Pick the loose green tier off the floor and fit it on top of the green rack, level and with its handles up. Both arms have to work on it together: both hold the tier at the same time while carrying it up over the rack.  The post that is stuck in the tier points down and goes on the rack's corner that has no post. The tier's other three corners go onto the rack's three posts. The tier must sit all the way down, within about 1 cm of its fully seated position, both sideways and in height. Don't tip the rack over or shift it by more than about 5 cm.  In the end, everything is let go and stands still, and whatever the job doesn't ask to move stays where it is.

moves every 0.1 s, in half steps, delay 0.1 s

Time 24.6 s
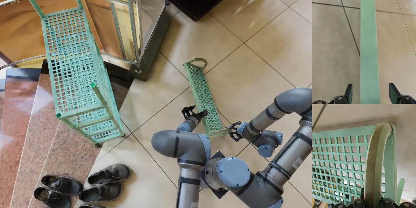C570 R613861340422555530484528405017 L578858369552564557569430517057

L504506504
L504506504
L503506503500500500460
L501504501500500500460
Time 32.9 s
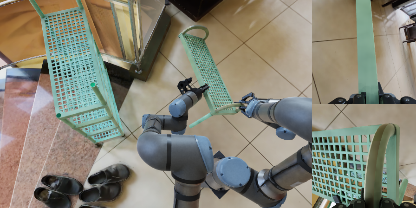C570 R605781355430565530492534406017 L569785383559553561556419516018

R497450503502498494490 L495446503502498494490
R499450504502498494490 L495446503502498494490
R499450504502498494490 L495446503502498494490
R499450504502498494490 L495448503502498494490
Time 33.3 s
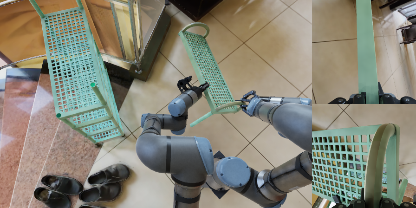C570 R604776355432567530493535407017 L569779383560552562555418516018

R499450504502498494490 L495448503502498494490
R499448504502498494490 L495446503502498494490
R500460503 L496458502
R499460501 L496458502502500494490
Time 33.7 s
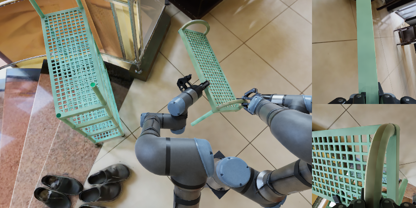C570 R604770356433568530495536407017 L568775383560550562553417516018

R499460501502498494490 L496456502502500494490
R499456501502498494490 L496454502502498494490
R497452503502498494490 L496450502502498494490
R499452504502498494490 L496448502502498494490
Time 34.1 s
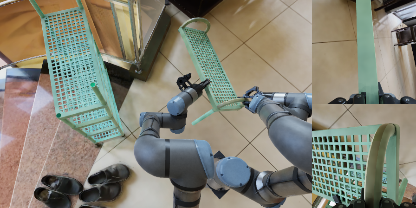C570 R604766356434569530496536407017 L568770383561549563551416516018

R497450503502498494490 L493448502502498494490
R497450503502498494490 L494448500502498494490
R499450501501498493490 L494448500502498494490
R499460501502500494490 L496458502502498494490
